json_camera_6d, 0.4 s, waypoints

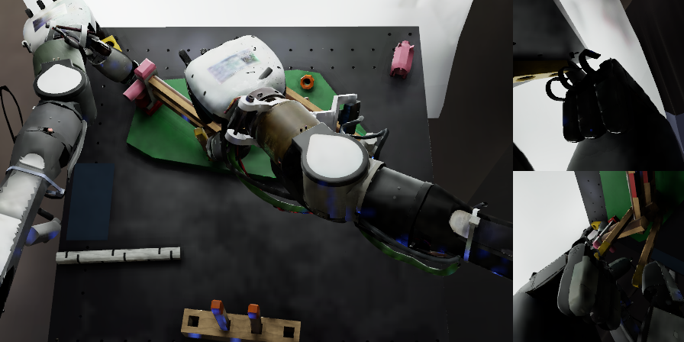R -55 -49 797, -68 40 62, 33 92 -22, 16, tips 41 91 65, 42 50 70, 23 74 2, 36 73 -13, 47 71 -29. L -210 -172 981, 58 -14 80, -65 -67 35, 57, tips 34 -113 79, 31 -30 82, 25 -73 17, 41 -70 5, 56 -67 -8. Camera 854, -3 -37 -93
{"right": {"position": [-0.055, -0.049, 0.797], "rotation": [0.657, -0.058, 0.752, 0.334, 0.916, -0.221], "gripper": 0.016, "thumb": [0.041, 0.091, 0.065], "index": [0.042, 0.050, 0.070], "middle": [0.023, 0.074, 0.002], "ring": [0.036, 0.073, -0.013], "little": [0.047, 0.071, -0.029]}, "left": {"position": [-0.210, -0.172, 0.981], "rotation": [-0.491, 0.726, 0.482, -0.654, -0.672, 0.346], "gripper": 0.057, "thumb": [0.034, -0.113, 0.079], "index": [0.031, -0.030, 0.082], "middle": [0.025, -0.073, 0.017], "ring": [0.041, -0.070, 0.005], "little": [0.056, -0.067, -0.008]}}

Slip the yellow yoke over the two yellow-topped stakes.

{"right": {"position": [-0.054, -0.050, 0.795], "rotation": [0.656, -0.058, 0.753, 0.333, 0.917, -0.219], "gripper": 0.022, "thumb": [0.041, 0.091, 0.064], "index": [0.042, 0.050, 0.069], "middle": [0.023, 0.074, 0.002], "ring": [0.036, 0.073, -0.013], "little": [0.047, 0.071, -0.029]}, "left": {"position": [-0.213, -0.183, 0.965], "rotation": [-0.479, 0.726, 0.494, -0.660, -0.669, 0.342], "gripper": 0.048, "thumb": [0.034, -0.114, 0.079], "index": [0.031, -0.030, 0.082], "middle": [0.025, -0.073, 0.017], "ring": [0.041, -0.070, 0.005], "little": [0.056, -0.067, -0.008]}}
